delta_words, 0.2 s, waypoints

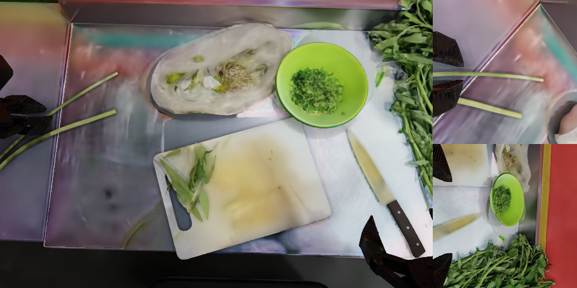R 293 749 102, -10 54 83, 99 0 12, 95. L -347 875 304, 38 87 32, 64 0 -77, 21. Camera 890, 0 96 27, 100 0 0

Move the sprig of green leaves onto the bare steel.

L left 1 up 25 near 8 ccw 1 open 1
